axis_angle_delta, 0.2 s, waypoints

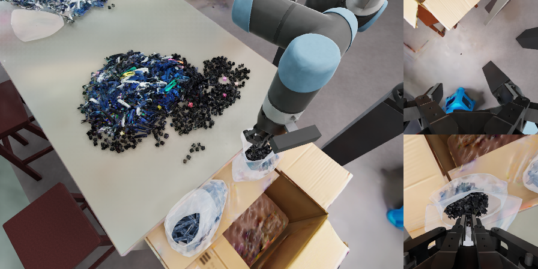R 659 9 35, -1 0 -100, 92 -40 -1, 7. L 326 247 284, -2 0 -100, -68 -73 1, 85. Camera 938 85 552, -30 -34 -89, -75 66 0

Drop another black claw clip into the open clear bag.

right position: 0.0 0.0 0.0; rotation: 0.02 0.33 -0.94 0.1; gripper: 0.2
left position: 0.0 0.0 0.0
